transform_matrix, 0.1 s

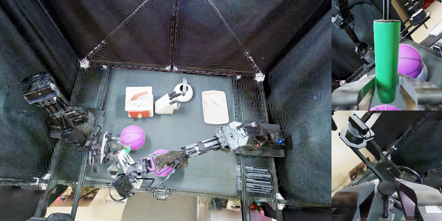R -260 196 298, -20 85 -49, 67 48 57, 25. L -157 181 177, -12 -99 -8, -76 14 -64, 24. Camera -296 0 1042, 39 1 -92, 8 -100 2
right matrix: -0.715 0.669 -0.202 -0.260 0.212 0.483 0.850 0.196 0.666 0.565 -0.487 0.298; gripper: 0.025
left matrix: -0.643 -0.756 -0.120 -0.157 0.017 0.143 -0.990 0.181 0.765 -0.639 -0.079 0.177; gripper: 0.024

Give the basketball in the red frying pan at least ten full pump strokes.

right matrix: -0.715 0.658 -0.235 -0.280 0.166 0.486 0.858 0.188 0.679 0.575 -0.457 0.320; gripper: 0.000
left matrix: -0.650 -0.751 -0.118 -0.157 0.008 0.148 -0.989 0.181 0.760 -0.644 -0.090 0.174; gripper: 0.000
